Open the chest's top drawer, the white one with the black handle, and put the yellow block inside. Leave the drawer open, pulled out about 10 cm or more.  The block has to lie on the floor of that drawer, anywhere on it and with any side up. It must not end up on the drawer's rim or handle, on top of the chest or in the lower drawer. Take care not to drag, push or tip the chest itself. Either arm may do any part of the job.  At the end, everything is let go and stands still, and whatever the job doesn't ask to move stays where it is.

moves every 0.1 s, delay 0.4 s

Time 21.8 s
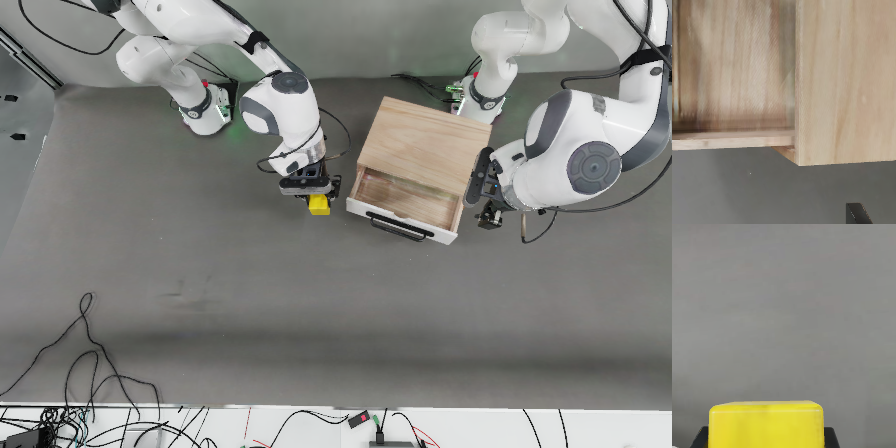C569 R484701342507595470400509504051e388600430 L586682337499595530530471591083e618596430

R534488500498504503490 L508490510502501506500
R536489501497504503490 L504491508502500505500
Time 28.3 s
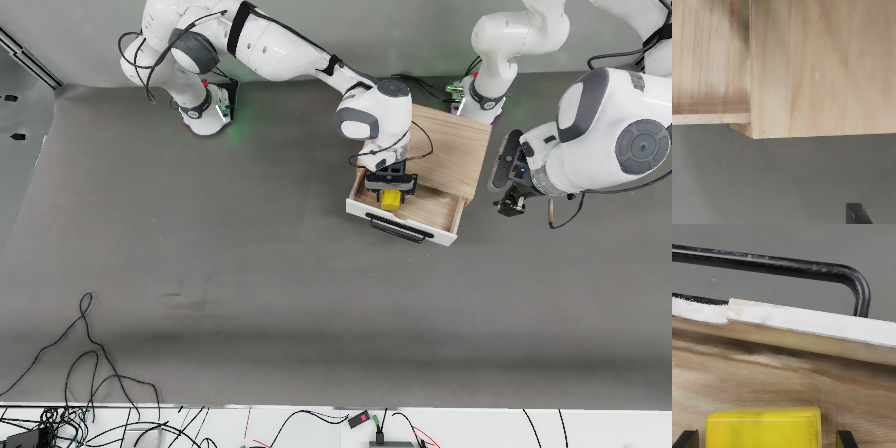C569 R534719352507594467402512514067e421629422 L595677342495595532532472590083e620594436

R484446516503498502500
R484456517504497502500
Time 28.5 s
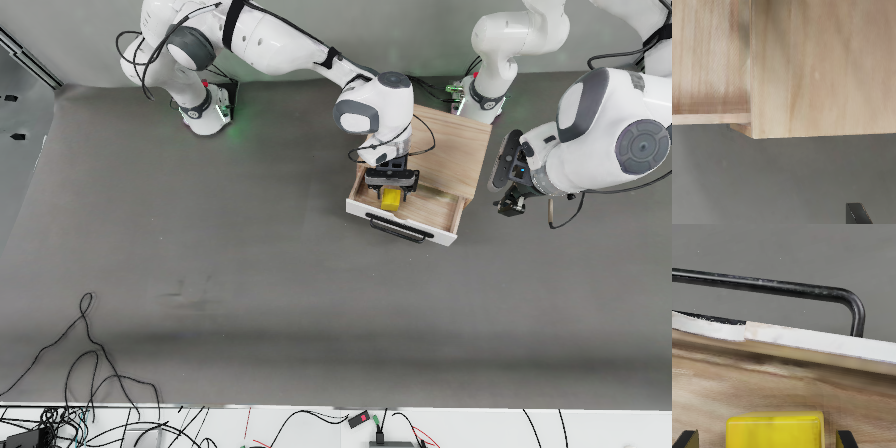C569 R533711351507594466402513515067e420627423 L595677342495595532532472590083e620594436

R485465517504497502500
R488482516505497503500
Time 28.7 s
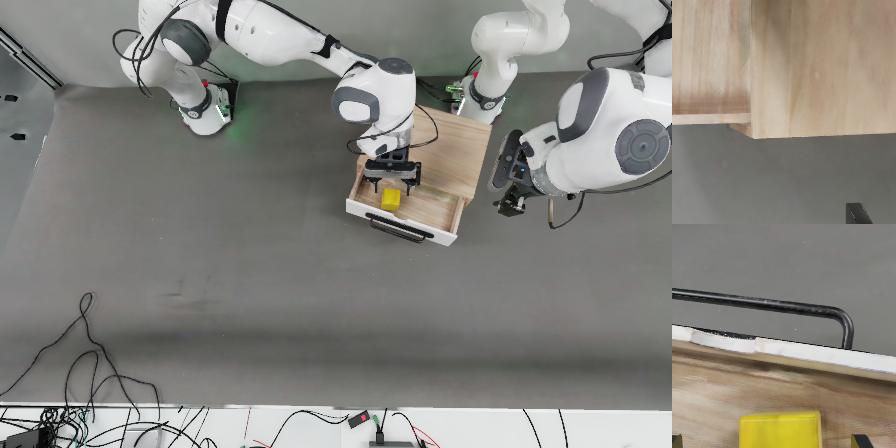C569 R532702351506594465402513516082e418624424 L595677342495595532532472590083e620594436

R490494514505497503500
R493502513505497503500
